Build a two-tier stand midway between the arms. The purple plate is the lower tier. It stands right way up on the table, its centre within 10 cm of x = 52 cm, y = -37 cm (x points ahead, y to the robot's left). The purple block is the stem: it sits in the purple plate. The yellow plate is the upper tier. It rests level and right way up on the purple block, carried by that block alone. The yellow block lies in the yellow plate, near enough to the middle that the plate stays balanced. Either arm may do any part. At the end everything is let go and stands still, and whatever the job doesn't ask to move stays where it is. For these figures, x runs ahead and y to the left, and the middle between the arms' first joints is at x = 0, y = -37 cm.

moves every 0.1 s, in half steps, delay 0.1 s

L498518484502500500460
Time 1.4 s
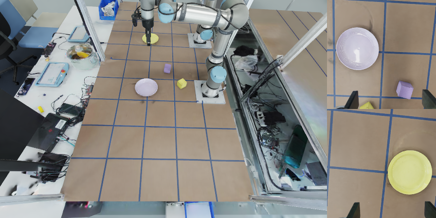C560 R479679592495600503490497599088 L484661474500600501494499600087

L497536468506500500460
L492568436512502500460
L492594412518502502490
L489622388524502501460
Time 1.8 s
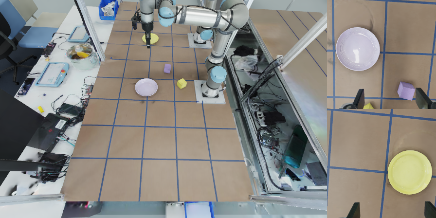C560 R479679592495600503490497599088 L483665470500600503494497600066

L486640370530504501470
L486652360536504501480
L486658354540504503480
L486664350542504503492
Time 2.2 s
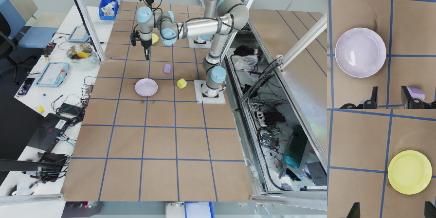C560 R479679592495600503490497599088 L482681456500599515496485599033

L486666348544504503500
L486666348544504503500
L486666348544504503500
L486664350542504501500
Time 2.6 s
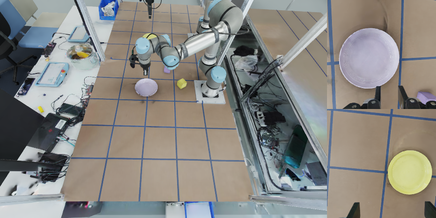C560 R479679592495600503490497599088 L480701438500595532498468595028

L484664352540504501500
L486658370534504501500
L487652386530502501500
L490632428522502501500
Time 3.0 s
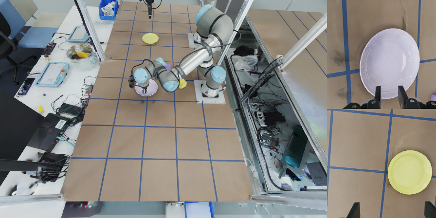C560 R479679592495600503490497599088 L478721421501588548500452588028

L493616462516500502500
L496580484510500502500
L498552496
L500530500
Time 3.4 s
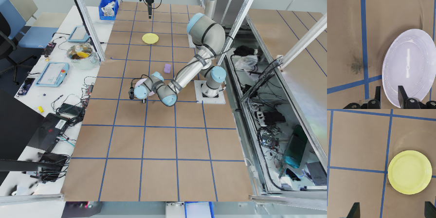C560 R479679592495600503490497599088 L477735414501584554500446584028

L500516500
L500508500
hold
hold
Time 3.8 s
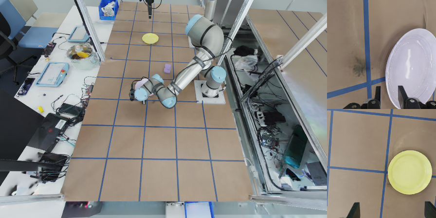C560 R479679592495600503490497599088 L477738414500583555500445583028

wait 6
L498514512
L497530524
L495548534
L497564544
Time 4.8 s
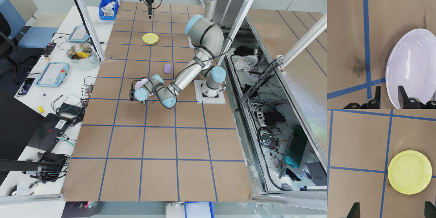C560 R479679592495600503490497599088 L477739415500583555500445583028

L497566544
L499564542
L501554536
L501546530
